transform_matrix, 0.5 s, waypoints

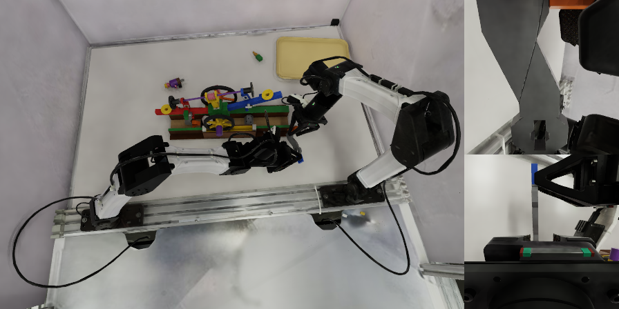R 203 -222 120, -26 47 -85, -8 86 50, 30. L 121 -217 104, 9 -88 -48, 8 -47 88, 19. Camera -145 5 885, 36 -2 -93, -9 -100 -2
right matrix: -0.963 -0.083 -0.256 0.203 -0.199 0.861 0.468 -0.222 0.182 0.502 -0.846 0.120; gripper: 0.030
left matrix: 0.993 0.078 0.085 0.121 0.112 -0.470 -0.876 -0.217 -0.029 0.879 -0.476 0.104; gripper: 0.019

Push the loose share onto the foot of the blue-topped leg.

right matrix: -0.952 -0.213 -0.219 0.225 -0.293 0.839 0.459 -0.234 0.085 0.501 -0.861 0.137; gripper: 0.032
left matrix: 0.993 0.082 0.081 0.120 0.111 -0.477 -0.872 -0.216 -0.033 0.875 -0.483 0.102; gripper: 0.000
